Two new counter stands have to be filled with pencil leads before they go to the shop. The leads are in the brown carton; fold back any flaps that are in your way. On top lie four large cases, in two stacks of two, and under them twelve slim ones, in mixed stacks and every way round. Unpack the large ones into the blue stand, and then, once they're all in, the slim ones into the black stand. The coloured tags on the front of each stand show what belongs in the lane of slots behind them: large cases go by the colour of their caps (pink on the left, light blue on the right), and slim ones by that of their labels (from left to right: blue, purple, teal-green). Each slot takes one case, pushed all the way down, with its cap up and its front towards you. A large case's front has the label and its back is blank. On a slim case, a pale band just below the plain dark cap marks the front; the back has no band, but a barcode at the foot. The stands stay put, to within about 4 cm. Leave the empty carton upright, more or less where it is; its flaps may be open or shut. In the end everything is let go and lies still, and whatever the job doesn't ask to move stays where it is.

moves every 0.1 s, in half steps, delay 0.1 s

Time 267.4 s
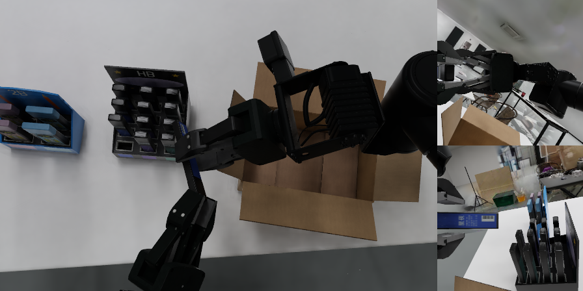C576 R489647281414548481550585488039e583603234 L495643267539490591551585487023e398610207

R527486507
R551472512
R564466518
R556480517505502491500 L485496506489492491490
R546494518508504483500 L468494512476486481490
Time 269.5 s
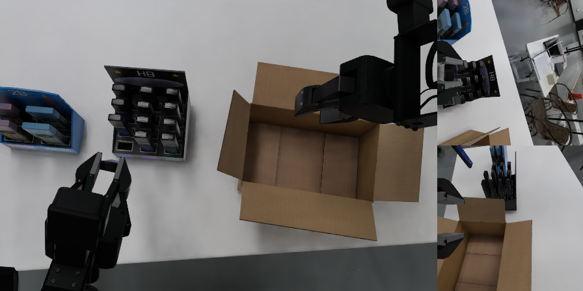C576 R533640297453588509588548493039e606589228 L463638278506559580598514483023e384594197

R539496515508504481500 L463496520478484481490
R539496515508506481500e507498495 L467506520480484483490
R535498512506504483500e507502495 L478536517487490490490
R529496511505504489500 L490556517496496498490
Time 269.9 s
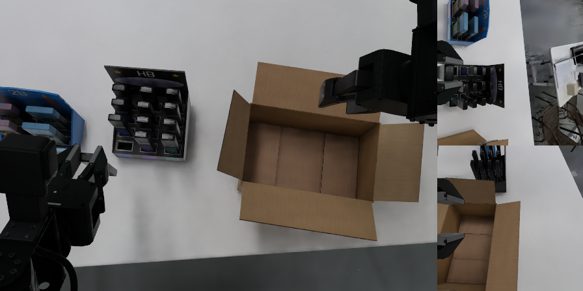C576 R541640300466593516593535492039e608587227 L457639282506569572600500492023e383591197

R525498511505504491500 L497568506494498499490
R521496509505502491500 L502560502
R513496506505502493500 L502548502
R511496505503502494500 L502542500
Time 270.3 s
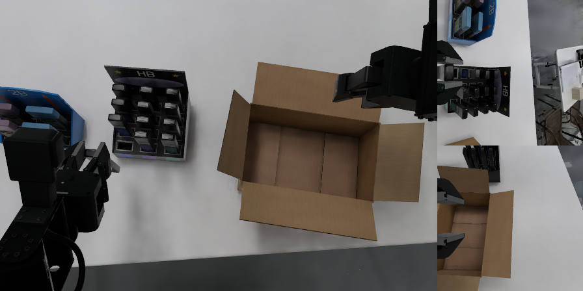C576 R546640302472594520595530491039e609587227 L457651284505570571600500493023e384595197

R510498503503500494500 L502534500
R510500503 L502528498
R508500501500500496500 L504524498
R506500503 L502520498
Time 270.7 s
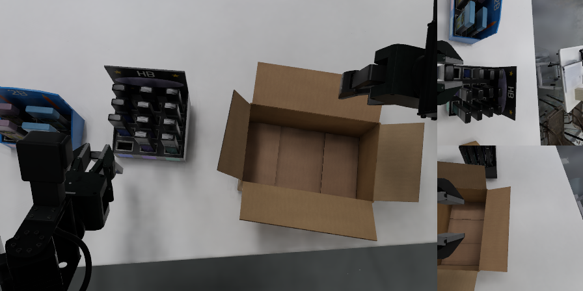C576 R547639302475595521596527491039e609586227 L457656285505570571600500493023e385597198

R506500503 L502520498
R506502503500500498500 L502520498
R506500503502502496500 L504520498
L504514498
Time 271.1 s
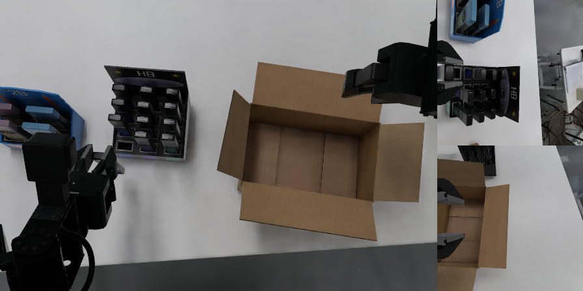C576 R549639303477595522596526490039e609586227 L457659285505570571600500493023e386598198

L502508496
L502504496
L502504496
L502504496
L502504496
hold
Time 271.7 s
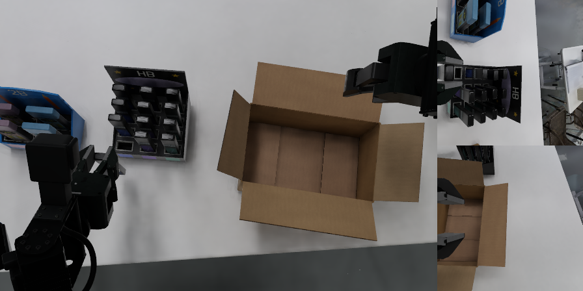C576 R549639303477595522596525490039e609586227 L457660285505571571600500493023e386599198

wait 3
L501500506
L503500512
L498500516
L498500516
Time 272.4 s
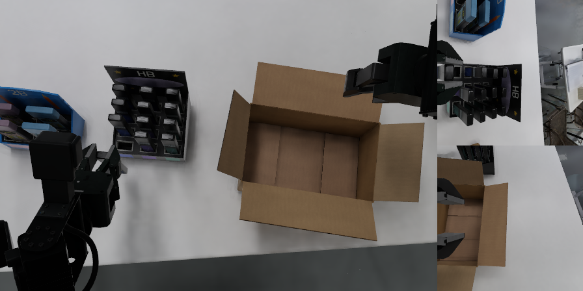C576 R549639303477595522596525490039e609586227 L458660286505571570600500492023e387599199

L498500518
L500498518
L498498518502500500490
L498498518
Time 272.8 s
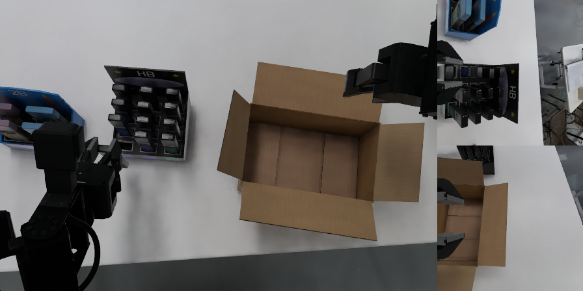C576 R549639303477595522596525490039e609586227 L458660289506571571600500492023e388600201

L498498518
L500498518
L498498520
L498498520
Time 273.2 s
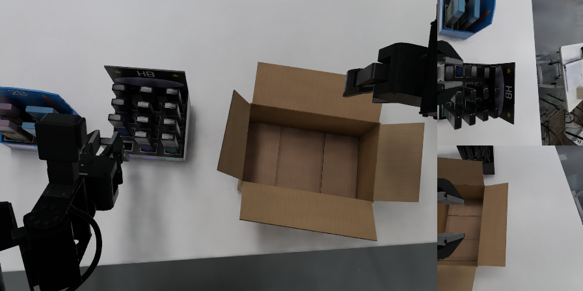C576 R549639303477595522596525490039e609586227 L458661292506570571600500492023e389600202

L498498518
L498498518500502498490
L498500518
L496502516
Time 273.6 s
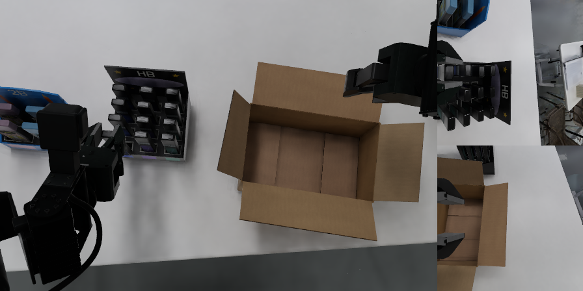C576 R549639303477595522596525490039e609586227 L458661295507570571600499491023e390601203

L498506514
L497506512
L497510508
L498514504
